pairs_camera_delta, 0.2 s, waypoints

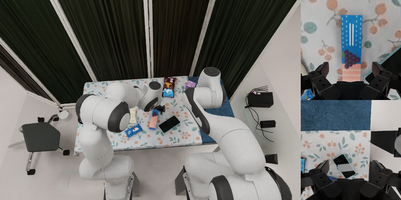R 278 49 1056, 3 53 85, 5 84 -53, 85. L 31 86 1291, 2 51 86, 98 16 -12, 85. Camera 1226, -2 -52 -85

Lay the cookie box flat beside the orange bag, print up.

L: position x=+4 y=+21 z=+35 rotation rx=-0.6 ry=+0.3 rz=-0.4
